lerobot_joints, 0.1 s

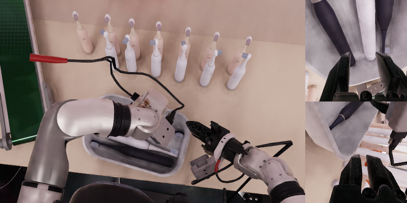R joints -35 -69 56 5 -41 -34 -15, 276 -91 97, 42 81 -40, 19 36 91, 8. L joints -99 18 -104 10 -18 58 -76, 256 53 75, -8 34 -94, -93 32 19, 30. Camera 71 -41 972, 27 5 -96, 18 -98 0
{"right_j1.pos": -35.2, "right_j2.pos": -69.3, "right_j3.pos": 56.2, "right_j4.pos": 4.8, "right_j5.pos": -41.0, "right_j6.pos": -33.8, "right_j7.pos": -14.9, "right_grip.pos": 10, "left_j1.pos": -98.8, "left_j2.pos": 18.3, "left_j3.pos": -104.2, "left_j4.pos": 9.9, "left_j5.pos": -17.6, "left_j6.pos": 58.1, "left_j7.pos": -75.7, "left_grip.pos": 36}

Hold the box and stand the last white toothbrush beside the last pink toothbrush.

{"right_j1.pos": -35.2, "right_j2.pos": -69.3, "right_j3.pos": 56.2, "right_j4.pos": 4.8, "right_j5.pos": -41.0, "right_j6.pos": -33.8, "right_j7.pos": -14.9, "right_grip.pos": 10, "left_j1.pos": -97.4, "left_j2.pos": 17.3, "left_j3.pos": -103.3, "left_j4.pos": 13.2, "left_j5.pos": -20.1, "left_j6.pos": 60.7, "left_j7.pos": -75.4, "left_grip.pos": 35}
